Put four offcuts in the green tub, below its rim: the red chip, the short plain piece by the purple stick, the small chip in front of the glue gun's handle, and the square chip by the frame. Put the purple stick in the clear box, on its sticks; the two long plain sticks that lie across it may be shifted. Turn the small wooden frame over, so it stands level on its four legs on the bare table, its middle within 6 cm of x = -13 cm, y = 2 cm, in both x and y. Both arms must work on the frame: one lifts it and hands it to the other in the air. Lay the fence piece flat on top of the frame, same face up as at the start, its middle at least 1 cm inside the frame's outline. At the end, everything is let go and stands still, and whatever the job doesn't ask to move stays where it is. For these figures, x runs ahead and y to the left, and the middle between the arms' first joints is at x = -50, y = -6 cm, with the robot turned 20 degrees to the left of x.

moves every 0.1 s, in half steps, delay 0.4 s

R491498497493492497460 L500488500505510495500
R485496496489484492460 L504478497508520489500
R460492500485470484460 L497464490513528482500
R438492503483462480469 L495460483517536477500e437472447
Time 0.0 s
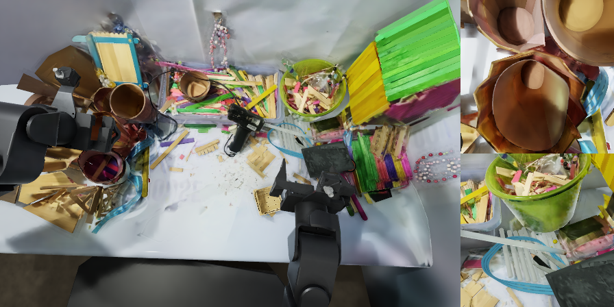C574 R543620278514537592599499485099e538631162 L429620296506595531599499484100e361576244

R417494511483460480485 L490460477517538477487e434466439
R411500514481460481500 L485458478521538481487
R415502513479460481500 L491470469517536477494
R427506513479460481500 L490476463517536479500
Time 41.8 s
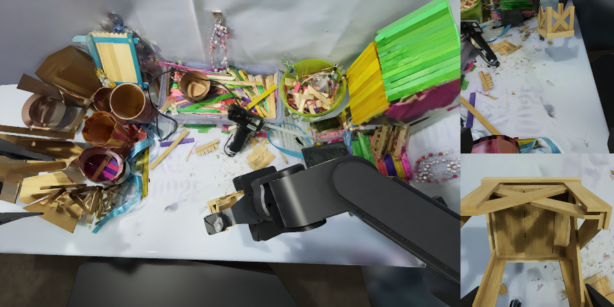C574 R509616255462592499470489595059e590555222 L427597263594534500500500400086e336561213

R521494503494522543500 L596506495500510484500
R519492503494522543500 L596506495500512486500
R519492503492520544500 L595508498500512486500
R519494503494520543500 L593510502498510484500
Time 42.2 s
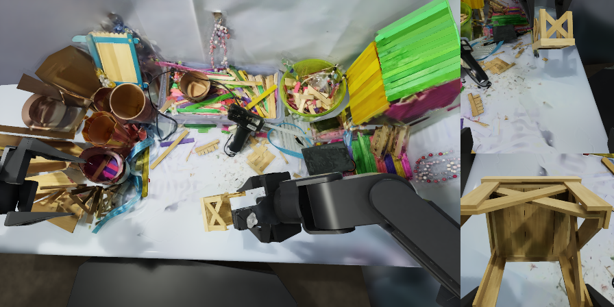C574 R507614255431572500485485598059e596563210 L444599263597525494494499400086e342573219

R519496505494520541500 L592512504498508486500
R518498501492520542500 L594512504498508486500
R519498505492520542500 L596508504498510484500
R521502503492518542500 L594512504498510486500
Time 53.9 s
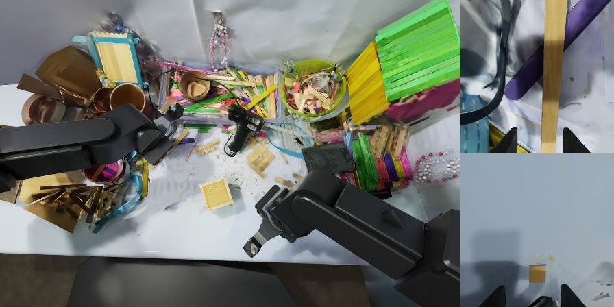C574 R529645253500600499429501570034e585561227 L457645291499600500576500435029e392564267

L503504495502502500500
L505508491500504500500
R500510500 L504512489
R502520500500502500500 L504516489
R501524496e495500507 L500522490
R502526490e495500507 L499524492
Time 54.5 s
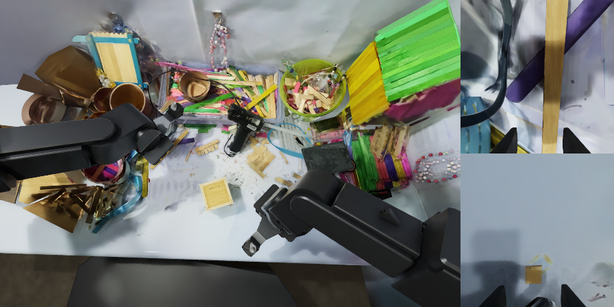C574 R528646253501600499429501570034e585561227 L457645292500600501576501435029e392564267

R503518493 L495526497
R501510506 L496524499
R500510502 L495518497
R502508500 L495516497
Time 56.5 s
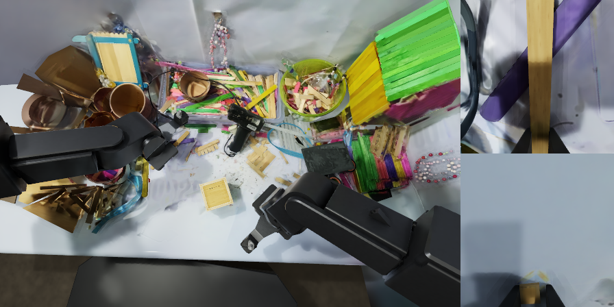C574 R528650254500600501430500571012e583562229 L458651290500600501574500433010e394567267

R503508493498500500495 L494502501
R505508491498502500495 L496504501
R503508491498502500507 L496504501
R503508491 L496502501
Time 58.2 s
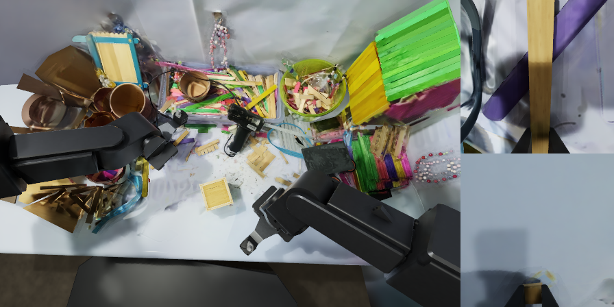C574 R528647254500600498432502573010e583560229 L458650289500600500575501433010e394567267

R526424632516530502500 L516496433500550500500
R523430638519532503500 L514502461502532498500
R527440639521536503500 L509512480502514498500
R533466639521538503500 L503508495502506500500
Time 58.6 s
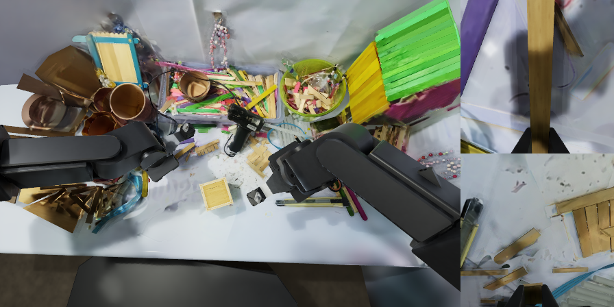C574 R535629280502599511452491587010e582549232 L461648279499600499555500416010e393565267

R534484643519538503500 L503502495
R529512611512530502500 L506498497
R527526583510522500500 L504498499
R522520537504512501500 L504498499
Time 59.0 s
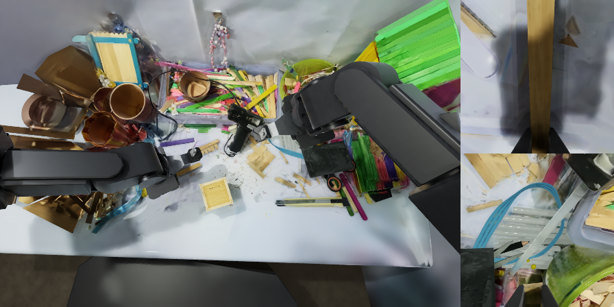C574 R540621306505597523473479594010e574545240 L462650274500600500542500409010e394564267

R519514505498506498500 L504498499
R509508495 L504498499
R506504497
R502502498
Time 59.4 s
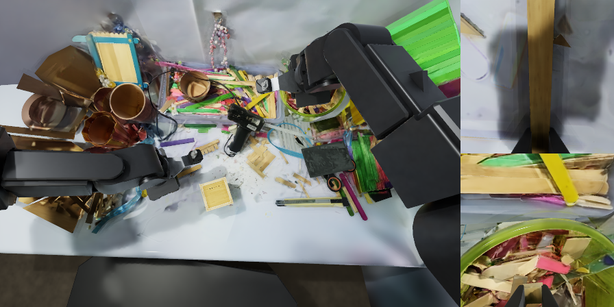C574 R543623324507595530487471595010e564546247 L462650273500600500542500409010e394565267

R502502498
R502502498
hold
hold
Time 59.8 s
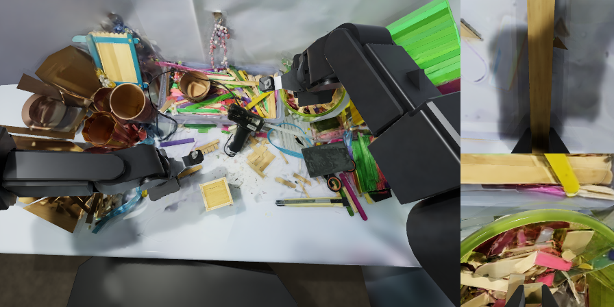C574 R544624324507595529487472595010e563546247 L463650273500600500541500409010e395565267

hold
R500502498500500500514 L500498502500500500514
R500502498500500500513 L500498500500500500513
R500500498500500500508 L500500500500500500508
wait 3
R494470499 L494474499
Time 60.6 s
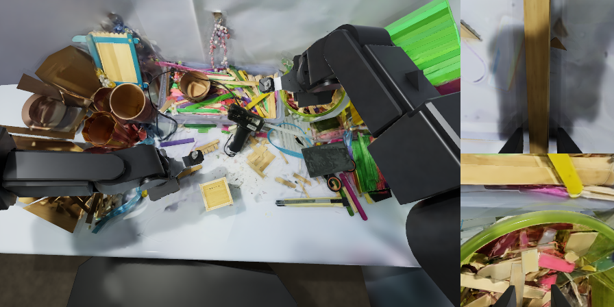C574 R544624324508595529487472595021e563546247 L463650273500600500541500409021e395565267

R488440498 L490448498
R444414492499496508500 L471414494505500491500
R415396489496496511500 L444398490507498483500
R390426480494494511495 L420400482509498480500
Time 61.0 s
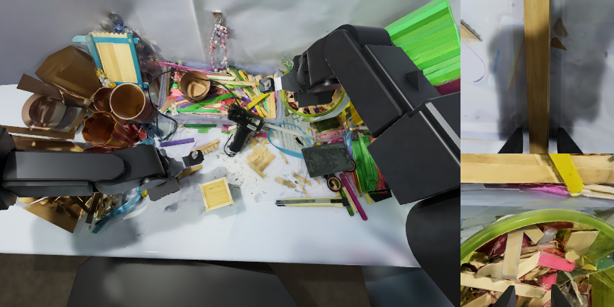C574 R544624323509596527487474596022e563545247 L463650273499600500541500409022e392563267

R375460477494494511495 L417410474509498480500
R349480466490488512494 L420414468509500478500
R347488463490486512494 L419412470509502478500
R359506461489488508494 L413412475511500480500
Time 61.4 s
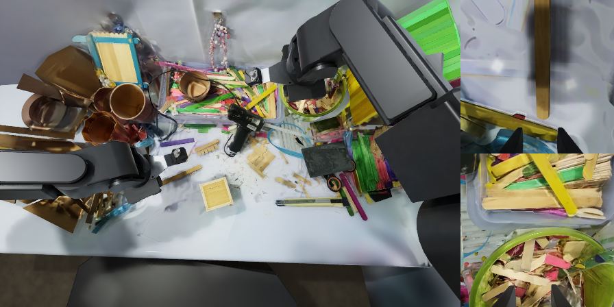C574 R534612319505597522489479597021e563542248 L455636271505600503541501409022e382556264

R366520458485490508495 L416414476511498480500
R368544457483488511495 L415416474509498480500
R372562459483490511495e422556522 L416418478511496480500
R387580463483494509495e422570516 L448446492508494489500
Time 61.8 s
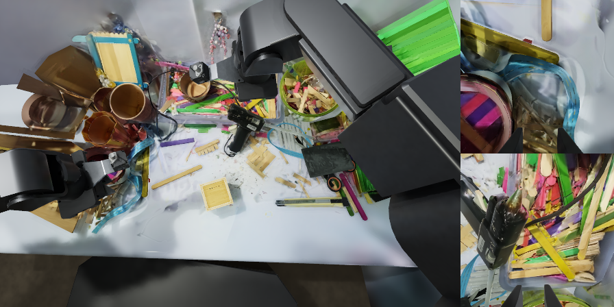C574 R504607312495599514487485598011e553543252 L435619264520598508540500408022e355545245

R396588469484498513500 L482476501505496495500
R420598482489500510500 L514490500
R438606489493500505500 L508490501
R467582493492502503507 L504490501
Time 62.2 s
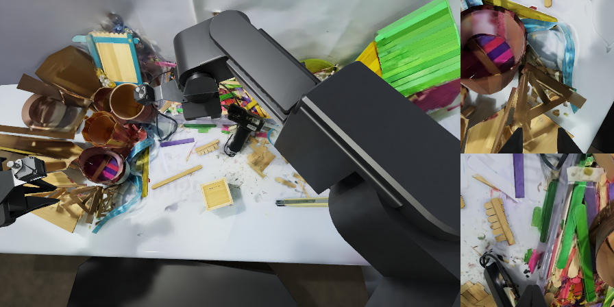C574 R480619303488599502480496598000e539551256 L419606260530595514543500410022e339537226

R484554498 L504490501
R499530508 L502492502
R499522506 L502496502
R494516501
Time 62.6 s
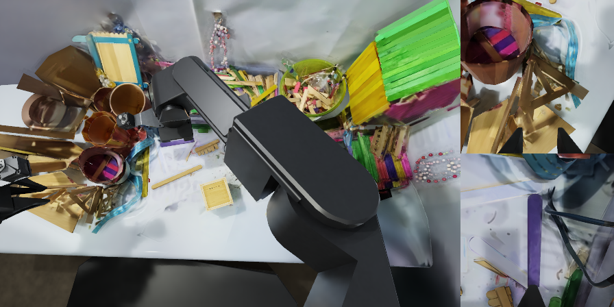C574 R466639298482598495478501598000e527562256 L420606260531594514541500409022e337536222

R491512497
R496506499
R496504501
R496502499
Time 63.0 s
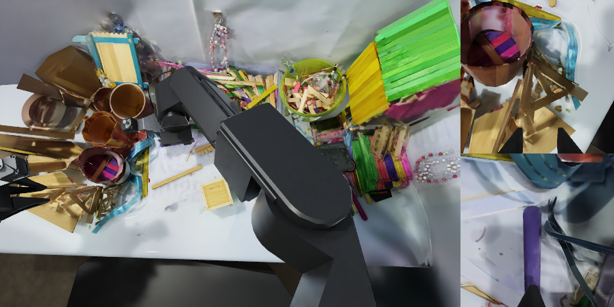C574 R466643300483598496480501598000e523564256 L420605260531594514541500409022e337536222

R496502501
R496502499
R496502499
R496502499
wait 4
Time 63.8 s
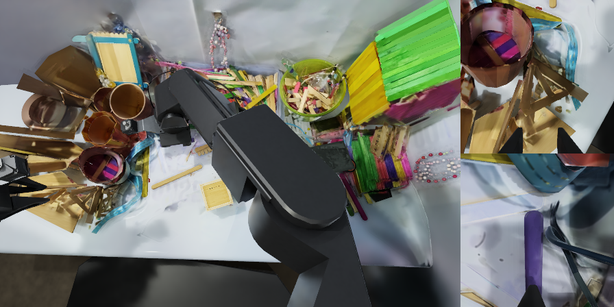C574 R466644300483598496479501598000e522565256 L420605260531594514541500409022e337536222

R498512500
R496526499
R493528495
R493522497
R498512502
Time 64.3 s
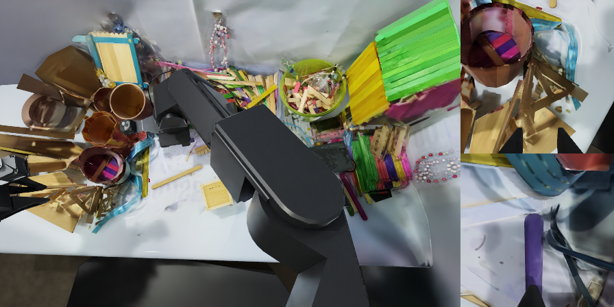C574 R466645300483598496479500598000e521565256 L420605260531594514541500409022e337536222

R500510502
R502508500
R500506498
R498504488
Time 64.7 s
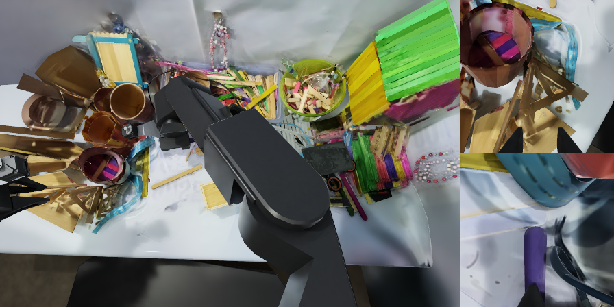C574 R464649299483598495479501598000e518567256 L420605260531594514541500409022e337536222

R496504476
R493504465
R498504462
R507504477
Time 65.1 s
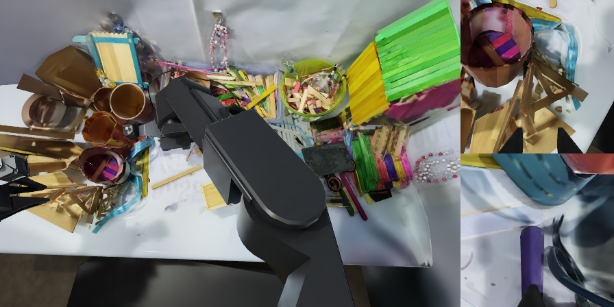C574 R465650300485599497480500598000e518567256 L420605260531594514541500409022e337536222

R508504487
R509494493
R509482493
R510474498
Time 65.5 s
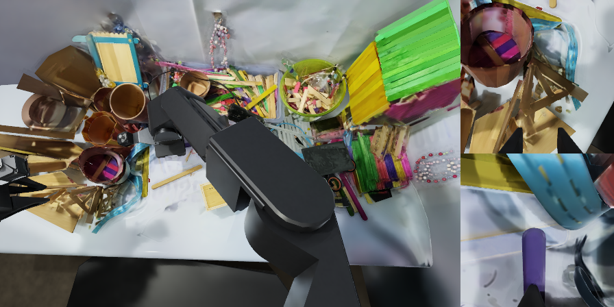C574 R462650295485599497479500598000e521569255 L420605260531594514541500409022e337536222

R511468506
R533452519506502483530
R556436534511502464530
R538456535511500478520
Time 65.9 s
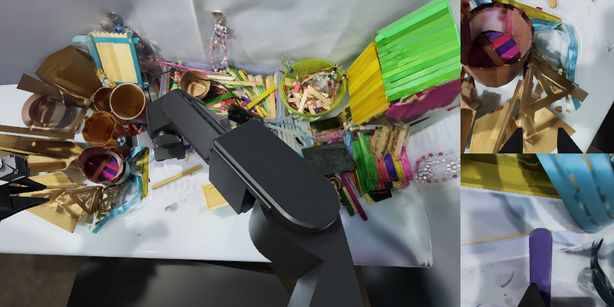C574 R462649293485599495478502598000e523569255 L420605260531594514541500409022e337536222

R513494518506500497500
R508518501
R510516498
R508506501
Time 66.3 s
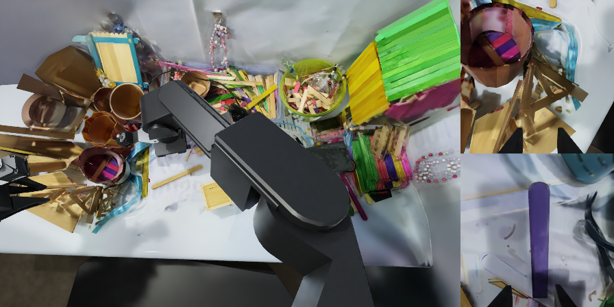C574 R468642296499600498480502598027e524567256 L420605260531594514541500409022e337536222

R507500503
R507500503
R505500503
R507500503
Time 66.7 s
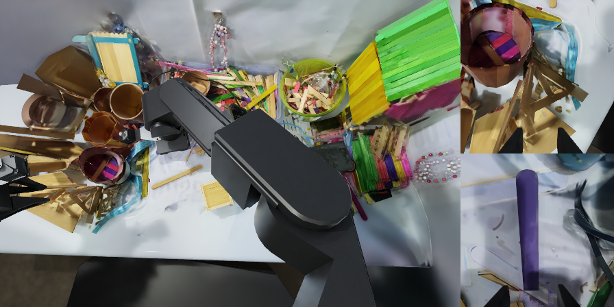C574 R469643296500600499480501598029e524566256 L420605260531594514541500409022e337536222

R505498503
R504498501
R504498501
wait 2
R495508495500498500500
R493516491500496500500
R494526489
R494530489
R493528491
R493522495
R491518495
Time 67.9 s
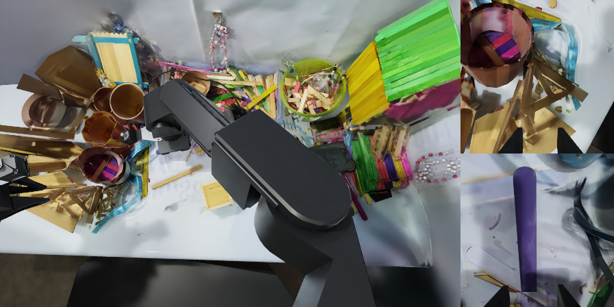C574 R469645296500600500479500598029e523566256 L421605260531594514541500409022e337536222

R493518495
R493516495
R491512495
R491508495500498500495
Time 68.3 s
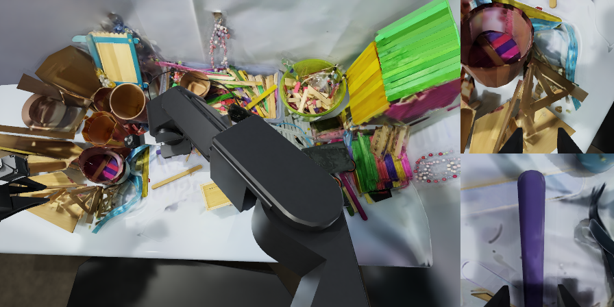C574 R470649296500600499479500598029e522568255 L421605260531594514541500409022e337536222

R491508495500498500495
R491508493500498500494
R493506493498498498494
R493506493498498498494
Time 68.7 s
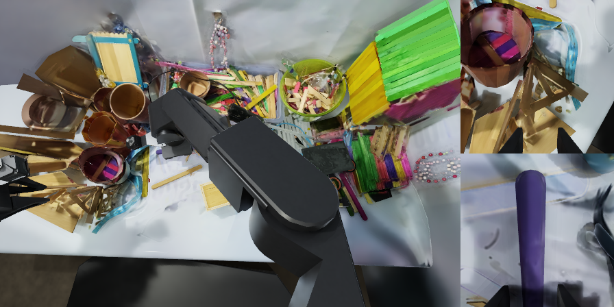C574 R470651296500600500479500598028e522568255 L421605260531594514541500409022e337536222

R493506493498500500494
R495506491498498500494
R495506491498498500494
R495506491498498500494
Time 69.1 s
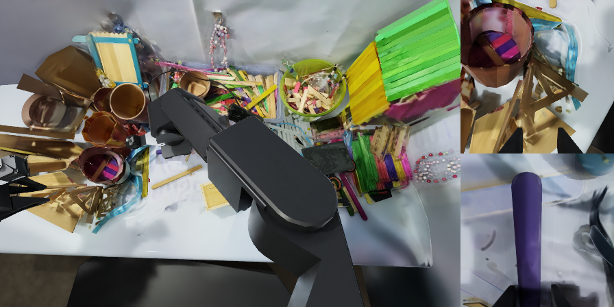C574 R469651296500600500479500598019e521568255 L421605260531594514541500409022e337536222

R495506491498498500495
R495506491498498500495
R495506491498498500495
R495506491498498500495
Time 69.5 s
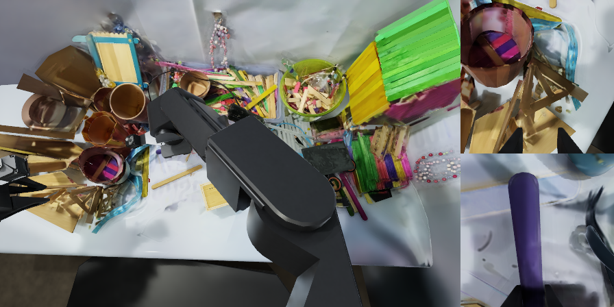C574 R469651297500600500479500598012e521568255 L421605260531594514541500409022e337536222

R495506491498498500507
R495506491
R495506491
R495506491
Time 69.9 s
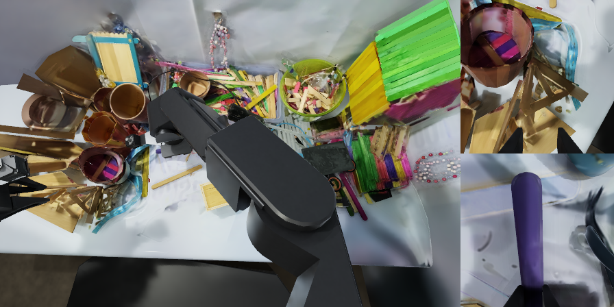C574 R469651297500600500479500598011e521568255 L421605260531594514541500409022e337536222

R495506491
R495506491
R495506491
R495506491
R499476492
R503448493
R520402511507510503500
R552366537514526502500
R581354552521530503500
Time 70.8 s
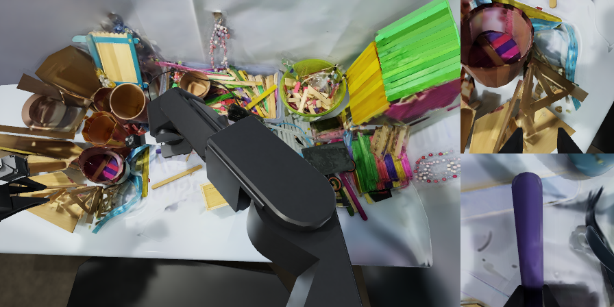C574 R470650296502600499479501598011e523567255 L421605260531594514541500409022e337536222

R580366549521530503500
R586390544519530503500
R599402550519532503500e585422485
R618420557519534503500e582420481
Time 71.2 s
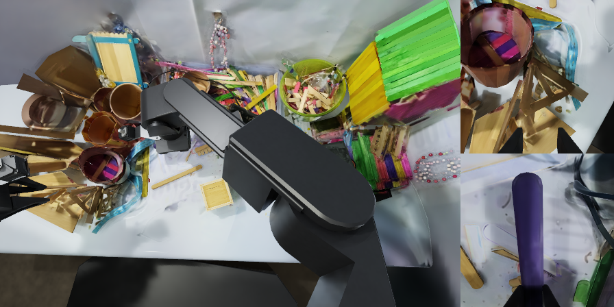C574 R474635297504600502490498600011e531563255 L421605260531594514541500409022e337536222

R639432566519530493500
R636464558516534498500
R635486560518540497500
R608508546512530498500
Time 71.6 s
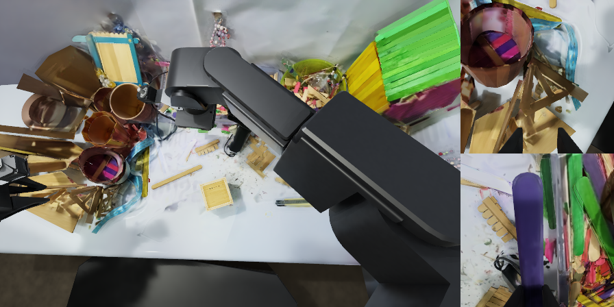C574 R494615307504599514516485598011e549553253 L421605260531594514541500409022e337536222

R574526531504516501500
R539544518500508502500e496508501
R533552515500506498500e490512503
R528552512
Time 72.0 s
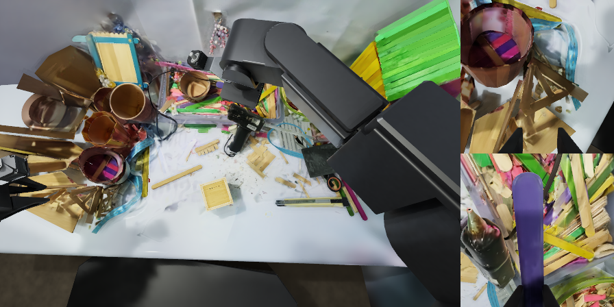C574 R515612318510597523535475590011e558547250 L421605260531594514541500409022e337536222

R508552511
R499554508
R502552510
R507528509
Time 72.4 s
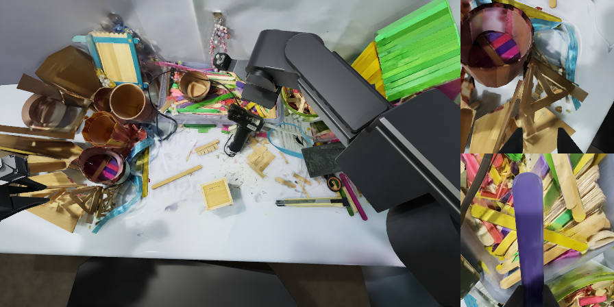C574 R522623320511597523538475589011e558550250 L421605260531594514541500409022e337536222

R509506507
R505490507
R503488508
R501488508
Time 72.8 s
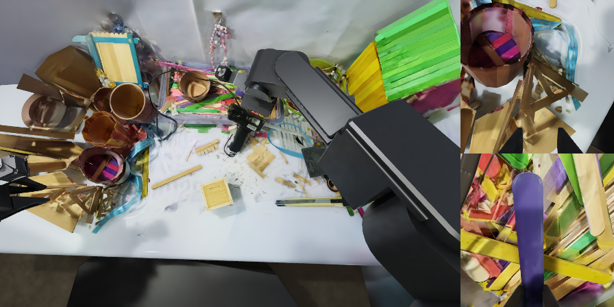C574 R522633321510597522537475589011e555555251 L421605260531594514541500409022e337536222

R503488508
R501490506
R503490506
R501492506
R501492506
R501492504
R500494502
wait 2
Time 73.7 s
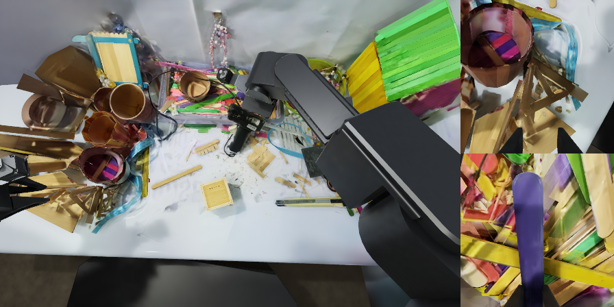C574 R522634321511597522538475589011e554555251 L421605260531594514541500409022e337536222

hold
R498500500500500502514
R500500500500500502513
R502500500500500500508
hold
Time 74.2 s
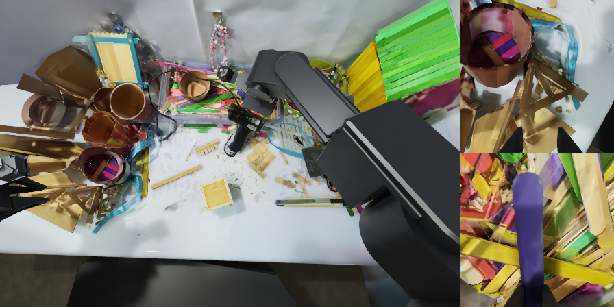C574 R522633322511597522538475589011e554555251 L421605260531594514541500409022e337536222

hold
hold
R498474490
R497446480
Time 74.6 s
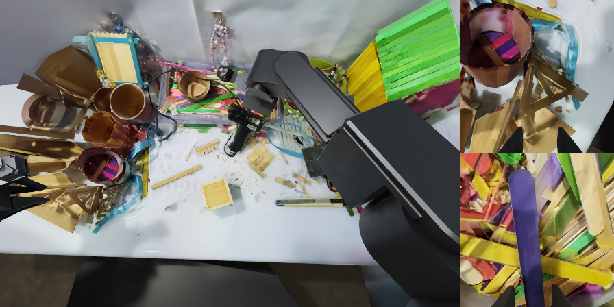C574 R522633322511597523538475589022e555555251 L421605260531594514541500409022e337536222

R478408463
R474388451
R445414446497476505520
R425448445488456504520
R413488444484452500511
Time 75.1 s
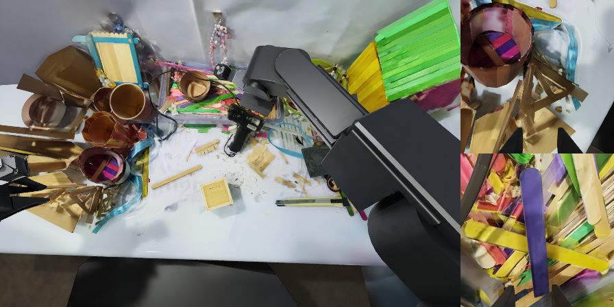C574 R521624318513597522540475588022e558551249 L421605260531594514541500409022e337536222

R399506447484452500500
R386528444482448501500e428488535
R395544447482446501500e422494534
R425562459483450496500
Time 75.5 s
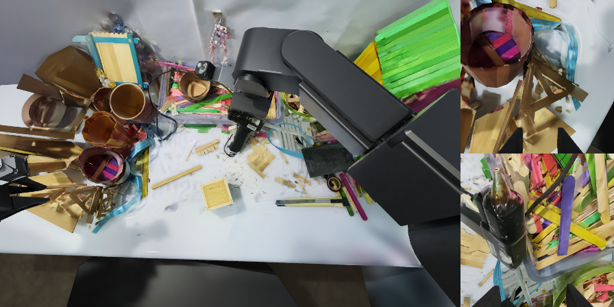C574 R512611308507598518520481596041e560545249 L421605260531594514541500409022e337536222

R439580471483456496500
R458614474483472496500
R466634477487484496500
R485608480490494498500
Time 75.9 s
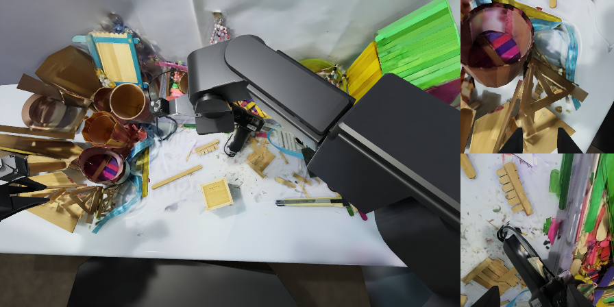C574 R490616298499600508480492598041e549546253 L421605260531594514541500409022e337536222

R496570486494500499500
R504540499
R499532496
R495530491
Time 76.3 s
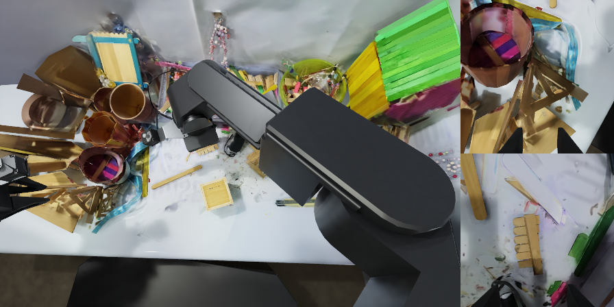C574 R483637294499600500465500594041e538554256 L421605260531594514541500409022e337536222

R492526487
R494518489
R495514491e495518497
R495514491
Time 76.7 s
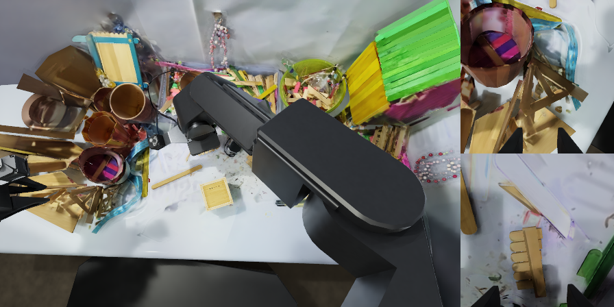C574 R485641296500600501465499594041e536558256 L421605260531594514541500409022e337536222

R490514489
R493512493
R495510493
R495508495
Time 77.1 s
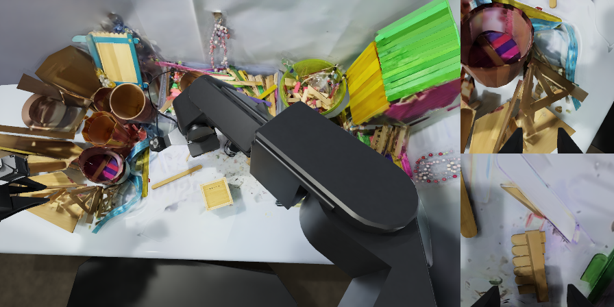C574 R485642295501600501465500594041e536560256 L421605260531594514541500409022e337536222

R499504496
hold
hold
hold
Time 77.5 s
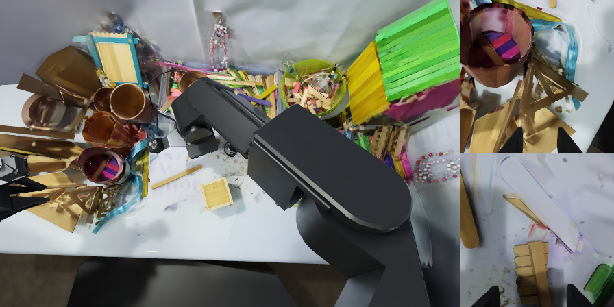C574 R484643294500600499465501594041e536561255 L421605260531594514541500409022e337536222

R500510498500496500500
R500518498500492500500
R497524496498494500500
R499526496
R502522498
R504522497
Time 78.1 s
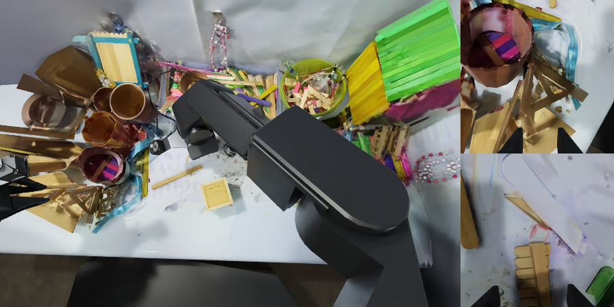C574 R484645294500600500462500592041e535562255 L421605260531594514541500409022e337536222

R504518499
R502514498
R504510499
R504510499
